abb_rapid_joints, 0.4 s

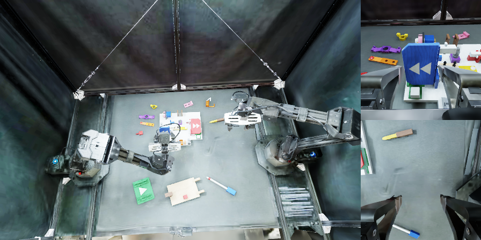R joints -27 -22 36 1 75 66, 95 -258 153, 0 0 -100, -5 -100 0, 62. L joints -9 30 19 68 81 -137, 131 84 71, 94 1 -35, 0 -100 -2, 52. Camera -269 8 1036, 44 -1 -90, -5 -100 -2
T_ROB_R: MoveAbsJ [-27.2,-22.0,36.0,1.1,75.3,66.2], vmax, fine, tool0;
T_ROB_R: g_MoveTo 62.3;
T_ROB_L: MoveAbsJ [-9.4,30.4,18.8,67.5,81.2,-137.2], vmax, fine, tool0;
T_ROB_L: g_MoveTo 51.7;

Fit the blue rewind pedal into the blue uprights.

T_ROB_R: g_MoveTo 62.4;
T_ROB_L: MoveAbsJ [-6.3,25.0,19.9,63.5,75.3,-132.6], vmax, fine, tool0;
T_ROB_L: g_MoveTo 45.2;
